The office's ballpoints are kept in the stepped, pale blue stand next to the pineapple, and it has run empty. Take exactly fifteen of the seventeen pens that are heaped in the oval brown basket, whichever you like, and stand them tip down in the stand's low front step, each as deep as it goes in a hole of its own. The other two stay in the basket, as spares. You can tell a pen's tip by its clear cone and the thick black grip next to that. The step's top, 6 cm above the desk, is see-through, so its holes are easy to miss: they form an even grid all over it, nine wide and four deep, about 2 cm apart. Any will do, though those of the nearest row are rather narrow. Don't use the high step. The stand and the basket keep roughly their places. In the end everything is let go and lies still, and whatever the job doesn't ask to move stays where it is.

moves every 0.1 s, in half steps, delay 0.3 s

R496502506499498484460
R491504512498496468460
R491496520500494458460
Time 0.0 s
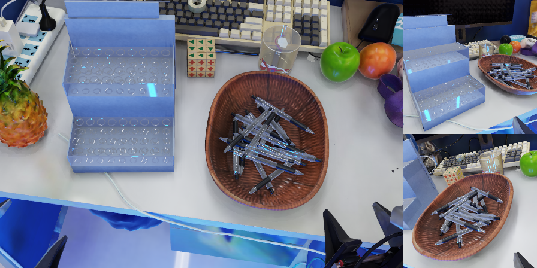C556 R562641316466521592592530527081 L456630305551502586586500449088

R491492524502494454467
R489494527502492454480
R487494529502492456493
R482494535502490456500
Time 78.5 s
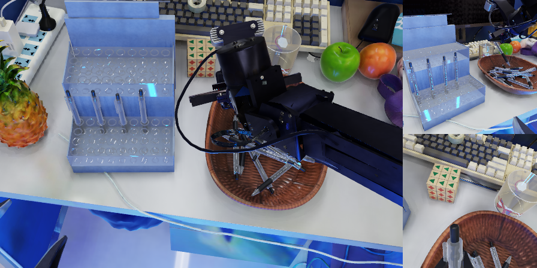C556 R519635372492553584597486518009 L456630305551502586586500449088

R461476488525502511492
R457480486531502512492
R449482483535500514492
R453486486535498514492
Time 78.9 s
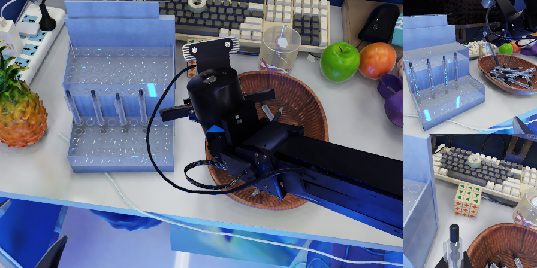C556 R510631367488537592598490517009 L456630305551502586586500449088

R462484492537498516492
R466486494537498516492
R478488497524500509492
R482490499524498509492
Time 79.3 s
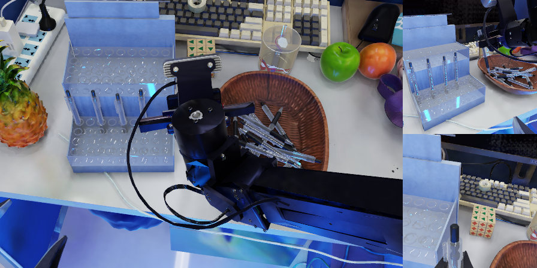C556 R501630365483515597598495518009 L456630305551502586586500449088

R482494501525498511492
R482500499522496509492
R484496499516496507492
R484496501512496505492
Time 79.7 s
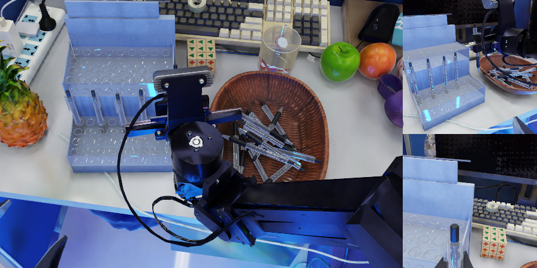C556 R497629365481499598598498519009 L456630305551502586586500449088

R482500503510498504492
R482502505506498502492
R484506507
R488506505
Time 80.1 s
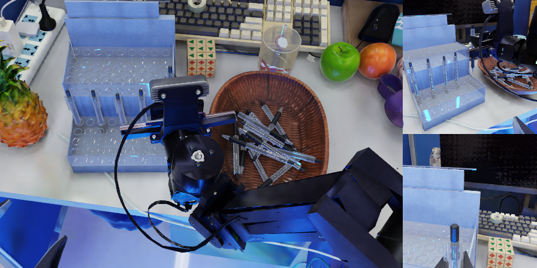C556 R495628365480492598598500520009 L456630305551502586586500449088

R492506502
R494504500
R494504500
R496504500
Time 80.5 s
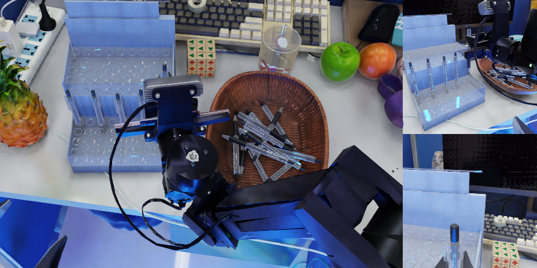C556 R494629366480491598598500520009 L456630305551502586586500449088

R496504500
R496504500
R496502500
hold
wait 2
